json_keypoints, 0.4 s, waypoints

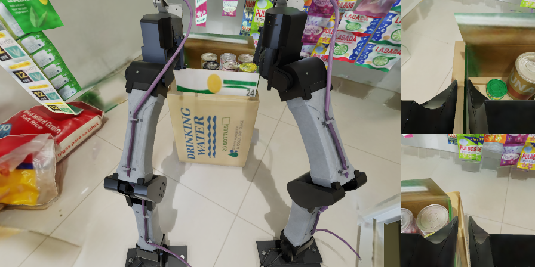R 446 -147 513, 95 -28 -12, -29 -96 -5, 13. L 494 121 484, 97 -14 -18, -15 -99 -5, 12. Camera -81 65 797, 63 -1 -78, -5 -100 -2
{"right": {"points": [332.3, -113.3, 526.7, 451.2, -131.9, 513.4, 441.7, -163.0, 511.9]}, "left": {"points": [377.1, 137.6, 505.7, 491.5, 105.5, 482.9, 496.2, 137.0, 484.5]}}

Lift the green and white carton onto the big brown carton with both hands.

{"right": {"points": [336.9, -101.8, 525.0, 457.5, -107.1, 511.1, 449.4, -145.5, 510.2]}, "left": {"points": [376.3, 140.2, 510.9, 490.8, 104.9, 490.5, 496.3, 142.9, 491.7]}}
